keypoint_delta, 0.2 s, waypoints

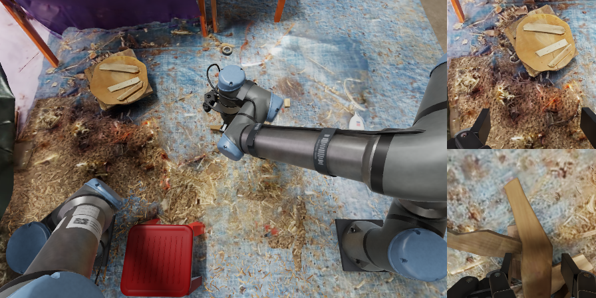R 23 769 358, 1 100 -3, 44 2 90, 51. L -537 349 306, 0 89 45, 100 -1 2, 88. Camera 821, 0 95 33, 100 1 0

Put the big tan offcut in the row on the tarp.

R500508500498500496502500504
